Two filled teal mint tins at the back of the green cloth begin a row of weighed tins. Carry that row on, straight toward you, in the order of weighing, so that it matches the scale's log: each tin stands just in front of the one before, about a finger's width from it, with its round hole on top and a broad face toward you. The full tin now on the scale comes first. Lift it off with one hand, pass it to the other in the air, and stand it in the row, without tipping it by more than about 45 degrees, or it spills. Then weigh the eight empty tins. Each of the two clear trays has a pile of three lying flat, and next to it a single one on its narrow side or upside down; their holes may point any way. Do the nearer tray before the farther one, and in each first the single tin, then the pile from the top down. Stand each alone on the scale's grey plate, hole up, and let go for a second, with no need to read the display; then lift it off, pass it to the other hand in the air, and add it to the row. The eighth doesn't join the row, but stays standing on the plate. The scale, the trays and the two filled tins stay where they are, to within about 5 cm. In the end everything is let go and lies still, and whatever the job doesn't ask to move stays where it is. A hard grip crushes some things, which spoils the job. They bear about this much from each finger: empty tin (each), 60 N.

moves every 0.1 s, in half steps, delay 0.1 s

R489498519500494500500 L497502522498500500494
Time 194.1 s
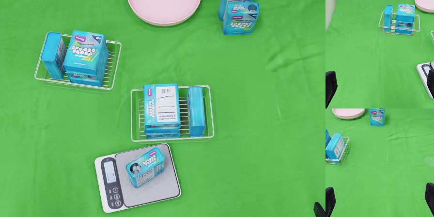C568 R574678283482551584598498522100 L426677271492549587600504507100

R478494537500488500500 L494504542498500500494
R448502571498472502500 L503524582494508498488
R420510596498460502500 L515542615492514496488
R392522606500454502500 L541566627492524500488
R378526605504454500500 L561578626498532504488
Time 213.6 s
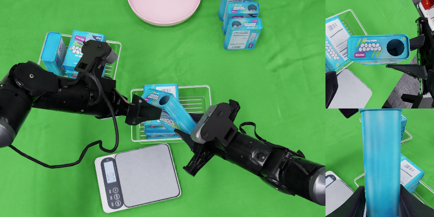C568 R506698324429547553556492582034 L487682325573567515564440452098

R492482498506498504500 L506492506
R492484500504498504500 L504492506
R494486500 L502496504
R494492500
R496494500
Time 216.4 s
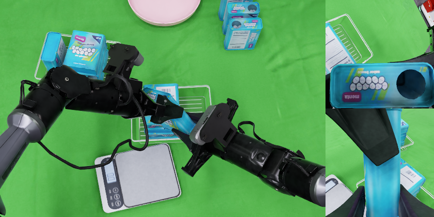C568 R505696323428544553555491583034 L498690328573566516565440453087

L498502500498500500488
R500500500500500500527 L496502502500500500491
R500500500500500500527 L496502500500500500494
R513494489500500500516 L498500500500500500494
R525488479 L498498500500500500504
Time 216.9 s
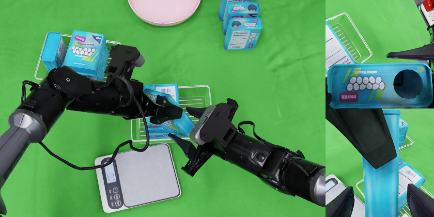C568 R505696323428544553555490583059 L498691328573567516565440453081

R542484468 L498500498502500502500
R552488461496500496500 L498504496504500504500
R548496471503492490500 L489508477513504517500
R539506482511484487500 L482510463522510527500
R520518497517470483500 L474516438536518542500
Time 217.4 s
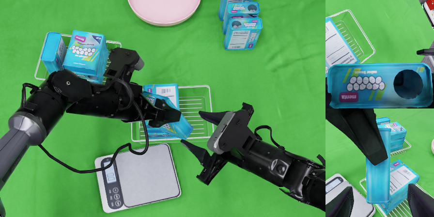C568 R512690318426542553553488584059 L497693326570569517567444451081

R504524502521460485500 L468522422543524549500
R489524511516450493540 L466556424543532553500
R485522521514444499540 L466584432543536555500
R491518525508444504525 L475600452537536546500
R501520524504446506506 L482600469534536536500
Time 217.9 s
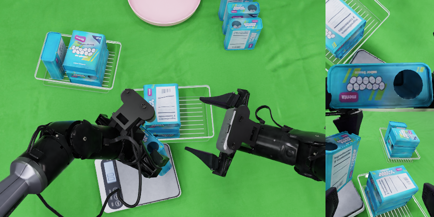C568 R512692322416540536526473593096 L490704311548585523566482427081

R509520513500458506500 L493578490525526521500
R514520505498468504500 L500564500515516511500
R510516499496482502500 L504546506510506505500
R506512496496492500500 L506534504506502500500
R504512496 L504520504
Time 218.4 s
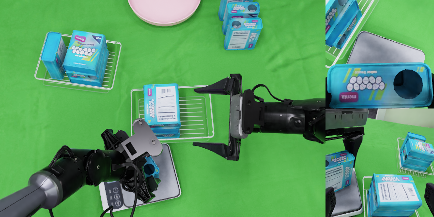C568 R513694326408536515505472596099 L487719308540588527556499417081

R504510498 L504508502
R504510498 L502504500502500500519
R504510498 L500504498500500500519
R504510498 L502502498500500500512
R502508498
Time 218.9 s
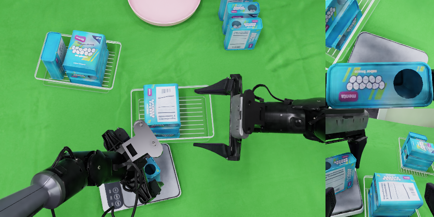C568 R513694326408537514504472596099 L488721308541587528556500417098

R502504498
hold
hold
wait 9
L498500500500500500494
L498500500500500500494
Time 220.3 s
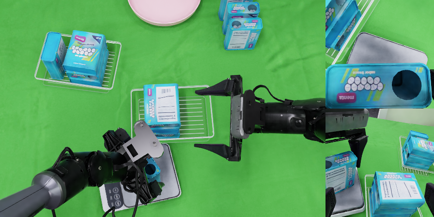C568 R513695325408537514504474596099 L488721308541587528556500417098

L500500500500500500488
L500500502502500500488
L500500502502500500488
L500500502500500500488
L500480498500500500488
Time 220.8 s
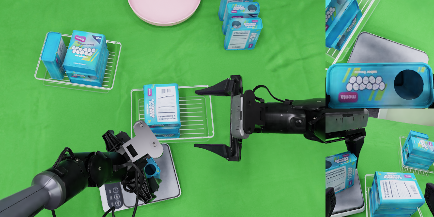C568 R513695325408537514504474596099 L488721308541587528556501417081

L500460498498500500494
L516418501504518498494
L534382506510536497494
L550368529520558497504
L557368549526572500500
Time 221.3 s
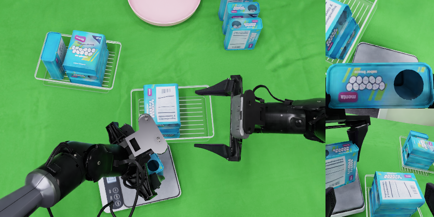C568 R513695325408537514504474596099 L491710309544586525546502411081

R486498507 L546396573532574502500
R473496512 L533428586532570504500
R471496516 L518456571526552504500
R473494518502500502500 L509468551520540503500
R483496517 L503478524510522501500
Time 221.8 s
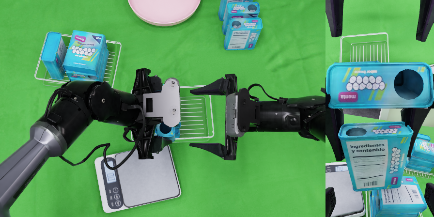C568 R510695326408537512503474597099 L499693325553582520502523403081

R489496513 L504484508504510498500
R493496510 L502488500
R494496508 L502490500
R496496508 L502490500
R496496508 L502490500
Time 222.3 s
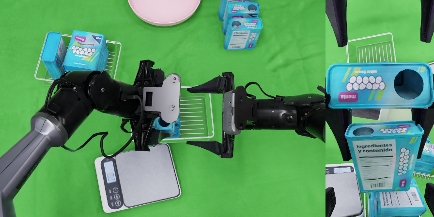C568 R509695327408536512503475597099 L499692327554582520496526403081

R496498508 L502490500
R498500506 L502494500
L500496500
hold
hold
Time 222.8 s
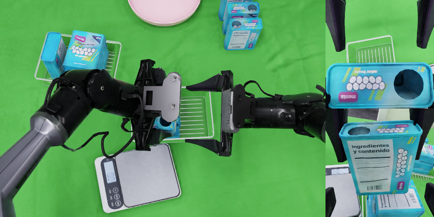C568 R509695327408536513504474597099 L500691327555581519496525403081

hold
R486504503
R472508506502498504500
R457514508
R450518507
R451516507
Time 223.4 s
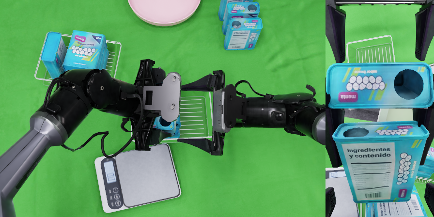C568 R504696328407535513503474596099 L499691327555581519496525403081

R457514508
R476508505
R490504503
R498500502500500500494
R500498500500500500494
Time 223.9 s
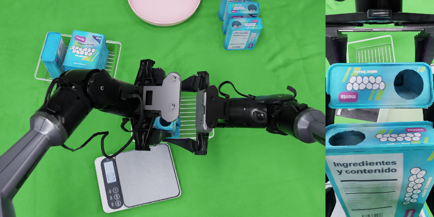C568 R498699329407535513503473596098 L499691327555581519496525403081

R500498500500500500488
R500500500500500500488
R500500498500500500488
R500500498500500500488
R500500500500500500491 L500500500500500500519
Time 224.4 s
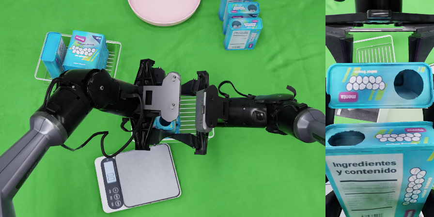C568 R497699329407535513503473596081 L499691327555581519496525403081

R500500500500500500494 L500498500500500500519
R500498500500500500494 L488484495500500500512
R500498498500500500504 L477470491
L463450486
L453438481
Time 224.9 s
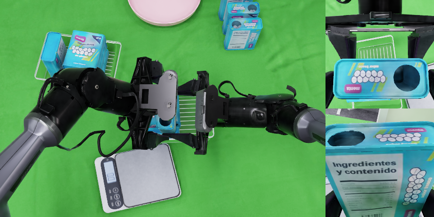C568 R497699330407535513504473596080 L498687327556581520497526404099

R501496512500506504500 L472436492497484490500
R503494524500512506500 L492440506493466478500
R520490565499532512500 L521464521488448463500
R536488598499550518500 L540482528487438455500
R565500628497568518500 L547510527485434453500
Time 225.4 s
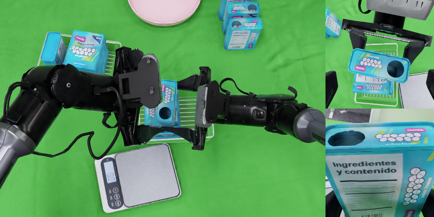C568 R498697335407530522513473595080 L495675327562574528517522404099

R586510645497580518500 L545526523485432453500
R602534644493586514500 L529548518486428457500
R610550637489588509500 L515562515486426461500
R615570623486588507500 L494580508490424471500
R618584611482588507500 L476590501491424479500
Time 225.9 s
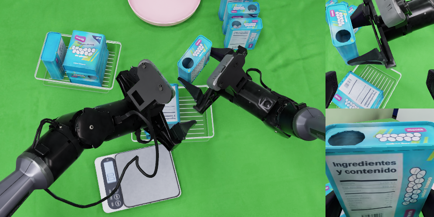C568 R514702362430523567564480574080 L503683329562560552563502422099

R623592597481586511500 L458598496497424490500
R623592587483584513500 L446602493500424498500
R618586573487578515500 L444606495506422508500
R615578563493572516500 L446604495509422513500
R585562547499552512500 L468590498512426509500
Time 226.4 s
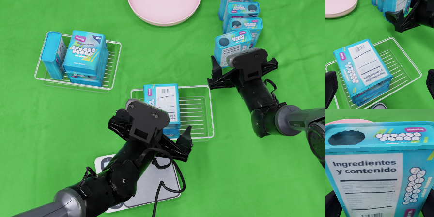C568 R539723379477533591596494526080 L497702327531557576593498464099

R560552538502534508500 L488578501514428505500
R531528524506516502500 L506554502512444499500
R517510517506508500500 L512536503512460497500
R509494513506504500500 L506520502508478496500
R507488510506502500500 L500508502506488500500
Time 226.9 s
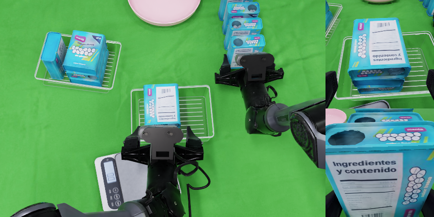C568 R547733383494535593600497508080 L497716327498553585600500502099

R506488508506502500500 L496502502504494502500
R508490508506502500500
R508490508506502500500
R506492506 L498502500504500504500
R504494504
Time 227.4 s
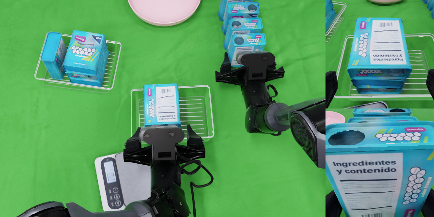C568 R547732384494534594600497507080 L496716327495552585600500506099

hold
hold
hold
hold
hold
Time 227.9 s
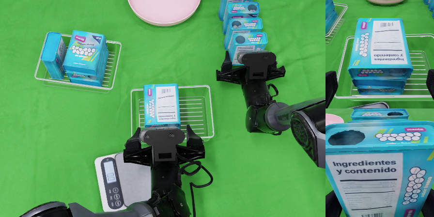C568 R548732385495533594600497507080 L496716327494551586600500507099

hold
hold
R498508502 L495508510
R498516504502500502500 L493514520502500502500
R498522504 L492522534
R498522506504500502500 L493524544
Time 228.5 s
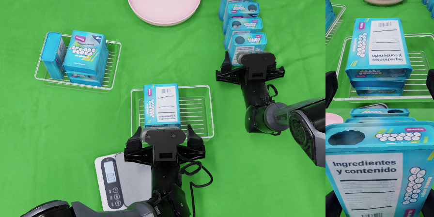C568 R548733385495532594600497506080 L496718328495550586600501505099

R498518506 L497522544
R498516506504500502500 L502518538
R498508504 L503512524
R498504500 L503506512
R500504498500498500520 L504504504498502496494
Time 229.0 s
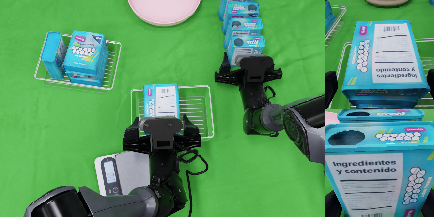C568 R548736386495530595600498506080 L495721335493549587600503507099

R500504498500498500520 L504502502498502496494
R500504498498500500512 L504504502496500498488
R500506496 L502504502496500498488
R500506496 L500502500498500500488
R498506496 L498502500500500500488
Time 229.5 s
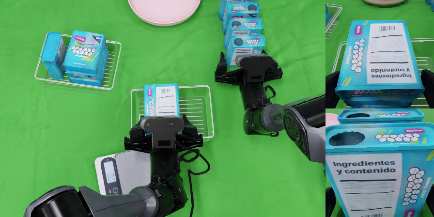C568 R548736386494529596600498506099 L496722335495550587600501505083

R498506496 L498500500500498500491
R500506496 L498500500500498500494
R500506498 L498500500500500500494
R500504498 L498500500500500500504
R500504498
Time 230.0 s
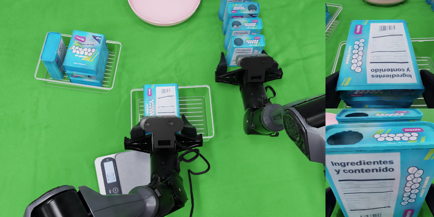C568 R548736386495529595600498506099 L496722335495550586600501505081

hold
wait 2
R501494480 L498478500
R502490460 L498458498
R506474434 L512440501495502480500
R506456424504498500500 L528430502492502457500
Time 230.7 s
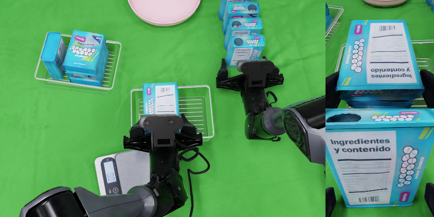C568 R549738381495533594600497506099 L496719335495551586600500505081

R495428406505480490500 L544438503486504435500
R486412391503462482500 L554446501481504421500
R455406379505444476500 L558452497473504416500
R429410376508432472500 L560452494469506418500
R413418373512428473500 L555452485462508422500
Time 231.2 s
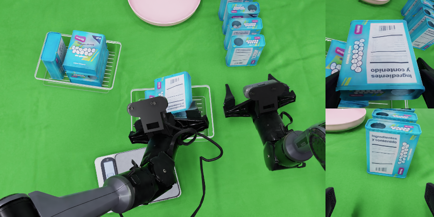C568 R547725359480536591596489526099 L504709336520558579590457509081

R404428368512424473500 L553448481458510423500
R406438364514424473500 L544446472450508429500
R410442363516426473500 L534446466444508435500
R427450378517434477500 L522452459441508446500
R456470421513458485500 L510464467452504463500
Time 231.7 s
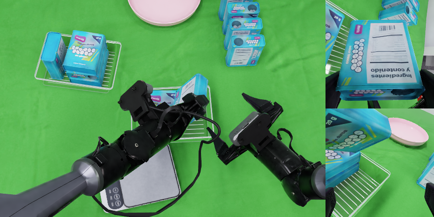C568 R530711333443536574568470567099 L512701331552564557560425529081

R468474432513464487500 L498470460447504473500
R479482449511476491500 L479478451439500480500
R485486455508480492500 L467482440425496482500
R492494473504488494500 L448496435418490493500
R495494488504492498500 L436506432418486503500
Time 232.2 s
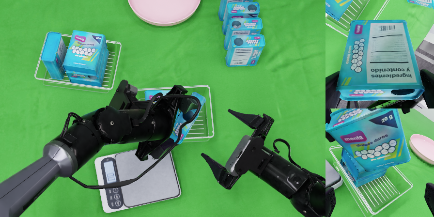C568 R525707322432536564551461576099 L508697322563572527545437563081

R496496494502494498500 L428518434419480513500
R496496496 L424526435421476519500
R496494496 L429542442431474522500
R498494498 L437558446436474524500
R498496500 L458562463457482518500
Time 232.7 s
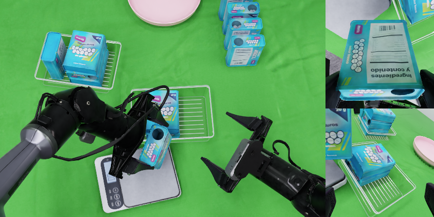C568 R524707320431537562548460578099 L494702311554584495534483592081

L476562473473490510500
L491540483486496505500
L496520494494498502500
L502506500
hold
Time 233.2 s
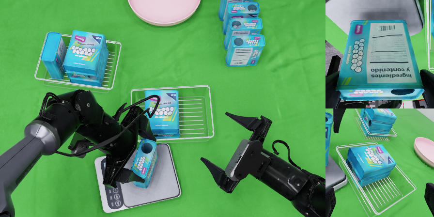C568 R524706320430537562548459578099 L489710307549586485529500596081

L502502500
L502502498
hold
hold
hold
hold
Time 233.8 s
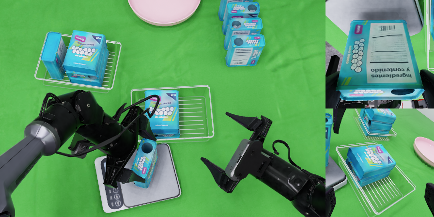C568 R524706320431537562548460578099 L489711307549586485528500596081

hold
L500512500
L500522500
L500530500
L502532502500502502500
L502522502
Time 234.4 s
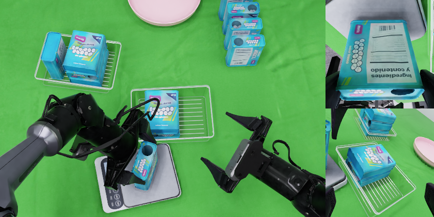C568 R524706320431537562548460578099 L489714307549586485528501596081

L502510500
L500504500500500500519
L500504498500500500519
L500502498500500500512
hold
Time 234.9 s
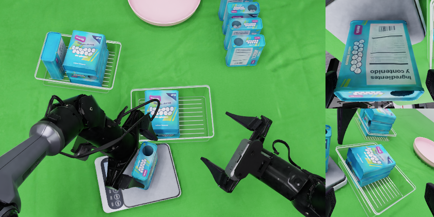C568 R524706320431537562548459578099 L489716307549586485528500596098

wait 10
L500500500500500500494
L500500500500500500494
L500500500500500500488
L500500500500500500488
L500500500500500500488
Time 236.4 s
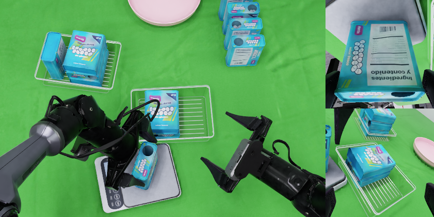C568 R524706320430537562548459578099 L489716307549586485528500596087

L502500500500500500488
L500482500500500500488
L500464500500500500494
R488490505504500500500 L510430505510510499494
R477480511508500500500 L518400509520518497494
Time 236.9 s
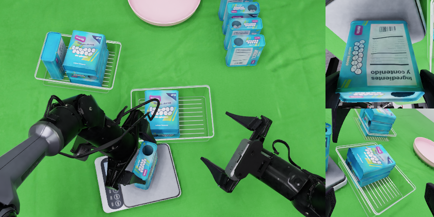C568 R524706320430536562548459578099 L489714307549586485528500596081

R451460517512500499500 L530388542542526494504
R431446518514498499500 L536388572558528493500
R431446512512500499500 L539402582562526496500
R440454506508500498500 L537414580560524496500
R462474500 L531432560548518497500
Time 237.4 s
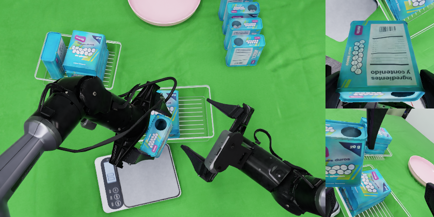C568 R512696324429529564548453574099 L496695317552586502543472586081

R478488497 L524444543538514498500
R492498496 L512462527524508499500
R496502496 L507474516516504501500
R498502496 L501480512510502501500
R498502494 L501482510508502500500
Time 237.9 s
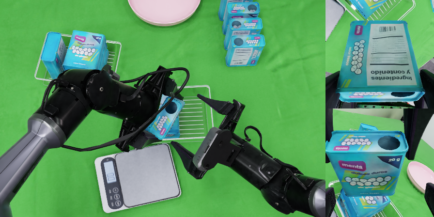C568 R509693325429528565548452573099 L500689322553584512549458577081

R500504494 L499482510508500498500
R500504496 L499484510506500498500
R500504496 L500488508
L500490506
L498494504
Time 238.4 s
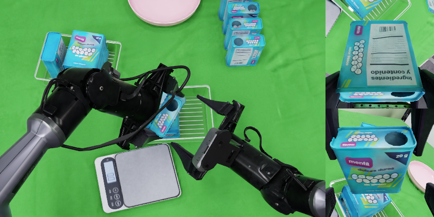C568 R508694324429529565548452574099 L500688323553583514549456576081

L498496504
hold
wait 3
R488506507
R475512515498502502500
R462516526
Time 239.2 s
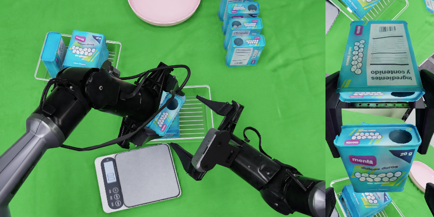C568 R508694324429530564547452574099 L500687324554583515549455575081

R458518536
R460514538
R462512536
R475506525
R487500513
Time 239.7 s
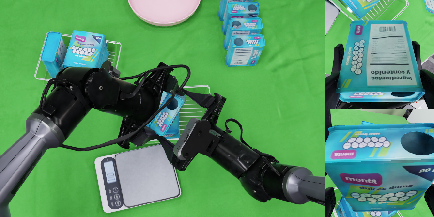C568 R500698330430531564548453574099 L500687324554583515549455575081

R496498506504500502494
R498498506504500502494
R498498504502500502488
R498500504502500500488
R498500504502500500488
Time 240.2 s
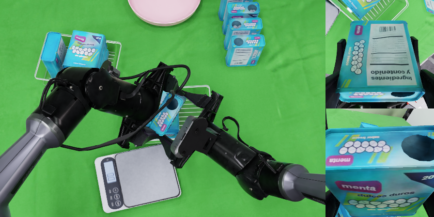C568 R499698331430530565548453574087 L500687324554583515549455575081

R498500504502500500488
R498500502500500500491 L500500498500500500519
R500500500500500500494 L500500498500500500519
R500500500500500500494 L490484493500500500512
R500498500500500500504 L480468491
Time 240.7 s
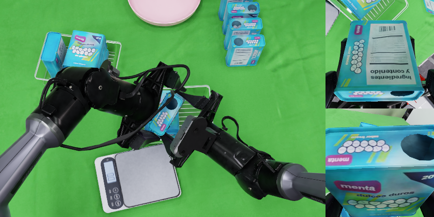C568 R499698331430530565548453574080 L500687324554583515549455575098

R500500502 L466456492506504506500
L454454493509510513500
R517508521494510504500 L452482505518520527500
R534516538488520507500 L453508515526530542500
R568530568479540513500 L461544522525538552500
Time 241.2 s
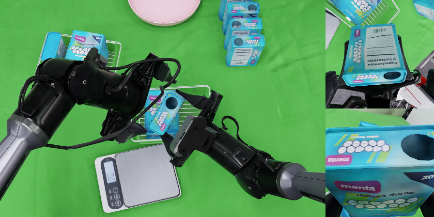C568 R500699332431530566549454573080 L494679325549585520556452568099

R595538590471554518500 L471568518521544557500
R614544603469564522500 L487600513512546561500
R622546607468568526500 L497618512506544562500
R626554604470568526500 L509630517508544561495
R626562600472568526500 L517632523511546557495
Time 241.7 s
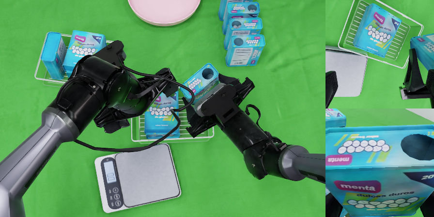C568 R519707350456536582579473555080 L490695329521595521587472541098

R623574591474566527500 L528620536519548547500
R621582583475564525500 L533606546524550541500
R606588568479554521500 L532576544524544531500
R591588555483546519500 L526552540521538523500
R558576535489530513500 L517526523513524513500
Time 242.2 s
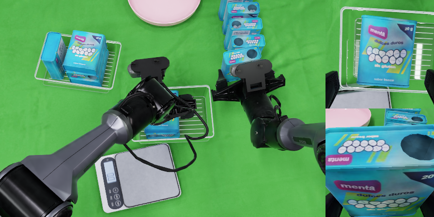C568 R543723368487546588598493518080 L494717336500596530600497509095

R535560522495518510500 L509512513508514508500
R515528513500508504500 L506506504504506504500
R508508508 L504506500
R502496506 L502506498
R502494504 L502506496
